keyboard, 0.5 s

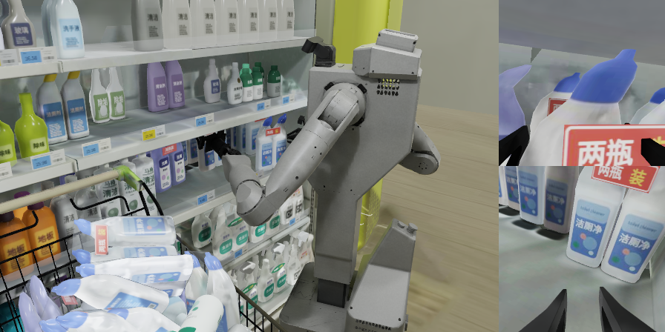R 183 604 2051, -92 18 36, 33 -18 93, 27. L -198 514 1846, -62 -37 69, 76 -10 64, 79. Camera 1031, 0 34 94, 100 0 0

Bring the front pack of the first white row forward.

L> d50 f1 s34 i2 j2 x41
